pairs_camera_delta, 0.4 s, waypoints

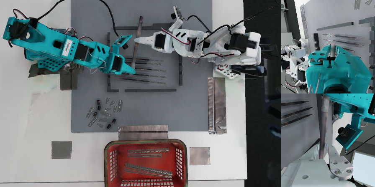R -5 -142 802, -89 -17 42, -42 -2 -91, 9. L -20 -57 800, 72 23 66, -66 -9 75, 9. Camera 865, -2 -1 -100

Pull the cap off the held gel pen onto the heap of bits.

R: position x=+0 y=-2 z=+1 rotation rx=+0.0 ry=+0.2 rz=+2.1 grip=-9 | L: position x=-12 y=+49 z=+0 rotation rx=-1.9 ry=-2.8 rz=+9.1 grip=-9
